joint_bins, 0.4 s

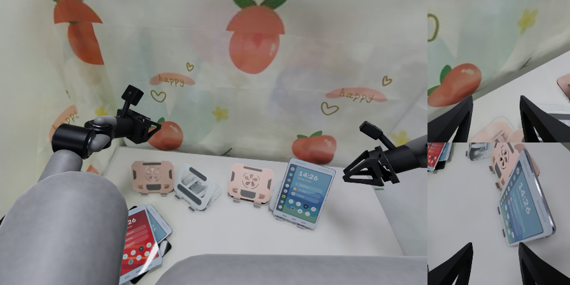R joints -68 75 -91 -88 64 7 -55, 401 -282 226, 11 71 -70, 75 -52 -41, 45. L joints 10 41 19 -126 24 43 -42, 565 261 257, 70 -51 -49, -59 -81 0, 47. Torso joints 680. Base. Camera 66 65 675, 71 1 -71, 1 -100 0

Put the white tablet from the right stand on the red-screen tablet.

129 125 130 134 127 129 125 129 128 128 128 128 128 128 128 132 128 128 128 128
